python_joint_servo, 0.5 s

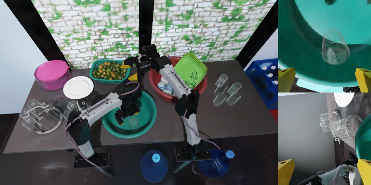R joints 28 125 136 -51 -58 62, 400 57 346, -3 94 -34, -12 -34 -93, 90. L joints -49 99 91 -82 4 -82, 196 66 170, -5 -3 -100, 54 -84 0, 86. Camera -197 4 995, 57 -1 -82, -6 -100 -3
right.servo_j([0.481, 2.182, 2.378, -0.897, -1.012, 1.081])
right.gripper.move(0.090)
left.servo_j([-0.858, 1.736, 1.584, -1.432, 0.063, -1.432])
left.gripper.move(0.086)

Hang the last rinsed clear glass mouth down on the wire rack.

right.gripper.move(0.091)
left.servo_j([-0.892, 1.802, 1.640, -1.411, 0.095, -1.496])
left.gripper.move(0.087)
